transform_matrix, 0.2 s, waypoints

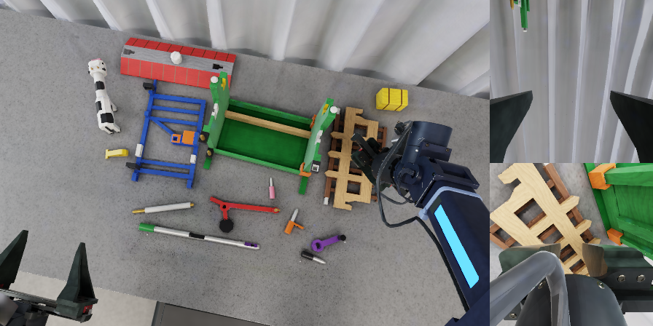R 508 -238 68, 30 29 -91, 49 77 41, 29. L 246 248 290, 100 -2 -9, 2 100 -5, 86. Camera 311 -16 768, 21 3 -98, 18 -98 1
right matrix: -0.819 0.488 0.301 0.508 0.566 0.772 0.288 -0.238 -0.092 0.406 -0.909 0.068; gripper: 0.029
left matrix: -0.096 0.020 0.995 0.246 -0.047 0.999 -0.024 0.248 -0.994 -0.049 -0.095 0.290; gripper: 0.086

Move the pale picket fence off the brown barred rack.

right matrix: -0.884 0.193 0.426 0.528 0.271 0.954 0.130 -0.262 -0.381 0.230 -0.895 0.060; gripper: 0.030
